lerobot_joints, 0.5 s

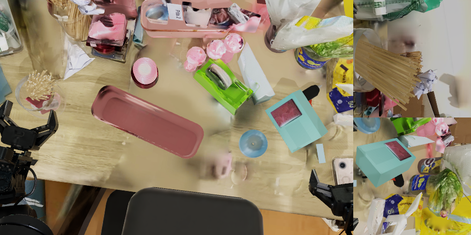R joints 55 -11 -25 -136 -9 25 26, 259 -341 156, 79 19 -58, 26 -96 4, 107. L joints 33 22 7 -78 30 -42 -19, 320 405 122, 100 -8 0, -8 -100 1, 107. Camera 149 20 1160, 17 2 -99, 14 -99 0
{"right_j1.pos": 54.8, "right_j2.pos": -11.0, "right_j3.pos": -24.9, "right_j4.pos": -136.1, "right_j5.pos": -9.5, "right_j6.pos": 25.3, "right_j7.pos": 25.8, "right_grip.pos": 100, "left_j1.pos": 33.4, "left_j2.pos": 21.6, "left_j3.pos": 6.7, "left_j4.pos": -78.0, "left_j5.pos": 29.8, "left_j6.pos": -42.2, "left_j7.pos": -19.2, "left_grip.pos": 100}

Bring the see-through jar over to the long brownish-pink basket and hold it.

{"right_j1.pos": 54.8, "right_j2.pos": -11.0, "right_j3.pos": -24.9, "right_j4.pos": -136.1, "right_j5.pos": -9.5, "right_j6.pos": 25.3, "right_j7.pos": 25.8, "right_grip.pos": 100, "left_j1.pos": 29.1, "left_j2.pos": 22.9, "left_j3.pos": 4.9, "left_j4.pos": -77.8, "left_j5.pos": 28.6, "left_j6.pos": -38.8, "left_j7.pos": -16.8, "left_grip.pos": 65}
